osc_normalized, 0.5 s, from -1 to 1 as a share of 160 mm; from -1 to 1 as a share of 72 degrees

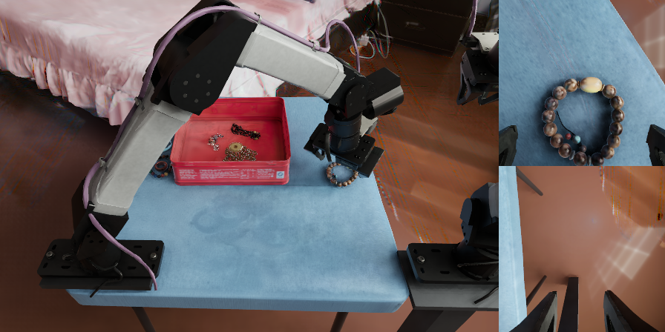R 243 -345 193, 32 0 -95, -1 -100 0, 33. L 233 -133 36, 27 -19 -94, -58 -82 -1, 89. Camera -314 47 557, 72 3 -70, 2 -100 -1

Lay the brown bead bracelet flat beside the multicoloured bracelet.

[0.000, 0.000, 0.000, 0.000, 0.000, 0.000, 0.27, 0.001, 0.003, -0.098, 0.002, 0.001, 0.000, -1.00]
